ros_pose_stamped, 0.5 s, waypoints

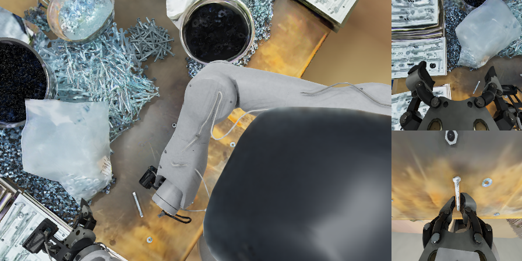R 255 49 16, 0 0 -100, -9 -100 0, 11. L 462 255 256, 81 -9 -58, -12 -99 -1, 121. Camera 202 30 1071, 11 -18 -98, -86 -51 0
right_pose: {position: {x: 0.2551, y: 0.0494, z: 0.0162}, orientation: {x: -0.999, y: 0.045, z: -0.001, w: 0.002}}
right_gripper: {position: 0.0106}
left_pose: {position: {x: 0.4622, y: 0.2547, z: 0.2560}, orientation: {x: 0.886, y: -0.057, z: 0.459, w: 0.024}}
left_gripper: {position: 0.1206}

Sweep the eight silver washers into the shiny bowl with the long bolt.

right_pose: {position: {x: 0.2550, y: -0.0298, z: 0.0161}, orientation: {x: -0.999, y: -0.043, z: -0.001, w: -0.003}}
right_gripper: {position: 0.0051}
